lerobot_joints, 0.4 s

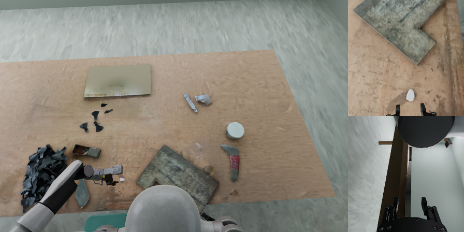R joints -66 38 -3 -89 -99 -15 -72, 60 -204 13, 63 78 -6, 5 3 100, 49. L joints -113 87 137 -112 -25 17 -55, 294 298 68, 3 -37 -93, -100 -7 -1, 44. Camera 80 -37 1216, 46 -3 -89, -7 -100 0
{"right_j1.pos": -66.1, "right_j2.pos": 38.0, "right_j3.pos": -2.8, "right_j4.pos": -89.2, "right_j5.pos": -99.4, "right_j6.pos": -15.1, "right_j7.pos": -72.3, "right_grip.pos": 71, "left_j1.pos": -113.0, "left_j2.pos": 86.5, "left_j3.pos": 137.0, "left_j4.pos": -112.3, "left_j5.pos": -24.9, "left_j6.pos": 17.3, "left_j7.pos": -54.9, "left_grip.pos": 63}

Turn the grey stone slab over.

{"right_j1.pos": -59.5, "right_j2.pos": 35.0, "right_j3.pos": -6.5, "right_j4.pos": -88.3, "right_j5.pos": -101.0, "right_j6.pos": -14.9, "right_j7.pos": -70.8, "right_grip.pos": 72, "left_j1.pos": -113.0, "left_j2.pos": 86.5, "left_j3.pos": 137.0, "left_j4.pos": -112.3, "left_j5.pos": -24.9, "left_j6.pos": 17.3, "left_j7.pos": -54.9, "left_grip.pos": 64}
